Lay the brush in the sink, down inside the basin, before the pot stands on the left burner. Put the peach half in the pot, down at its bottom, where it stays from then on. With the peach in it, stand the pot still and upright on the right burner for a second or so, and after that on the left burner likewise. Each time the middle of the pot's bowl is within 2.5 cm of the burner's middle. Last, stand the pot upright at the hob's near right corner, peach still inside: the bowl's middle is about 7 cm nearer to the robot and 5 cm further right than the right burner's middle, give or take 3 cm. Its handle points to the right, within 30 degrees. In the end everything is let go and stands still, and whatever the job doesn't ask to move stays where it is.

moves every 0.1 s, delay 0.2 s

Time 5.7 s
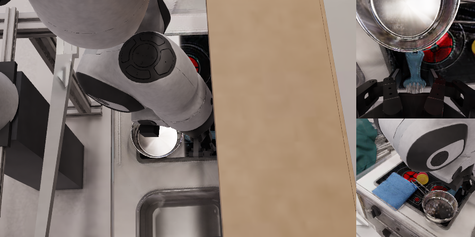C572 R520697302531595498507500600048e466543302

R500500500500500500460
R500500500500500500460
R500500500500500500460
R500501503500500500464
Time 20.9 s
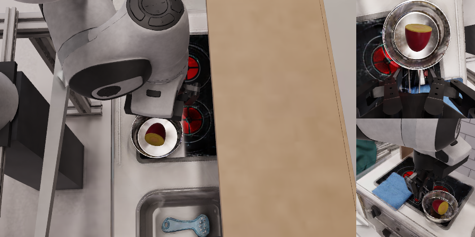C572 R496694318499600500401499513044e452532309

R500500501500500500460
R500500501500500500468
R500500500500500500477
R500500500500500500480
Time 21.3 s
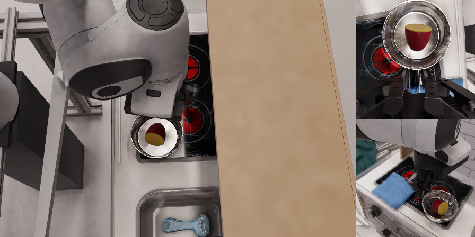C572 R496694318500600500401500513020e452532309

R500500500500500500480
R500494500500500500480
R500488500
R499486501500486500490
R498489502500473500490
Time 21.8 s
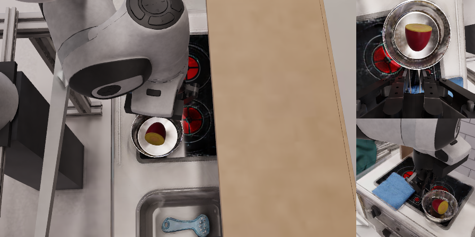C572 R497692318500600500401500513020e451531309

R498495503501468500490
R499497501500465500490
R499499501500464500490
R499500502500465500490
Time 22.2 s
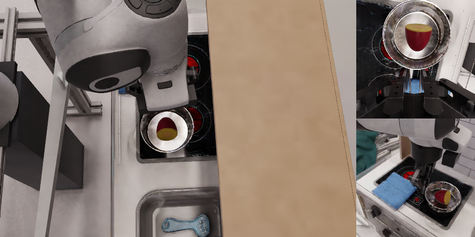C572 R496689320500600500404500474020e447529307

R500501503500468500490
R501503501500471500490
R501508501500480500490
R501513500500489501490
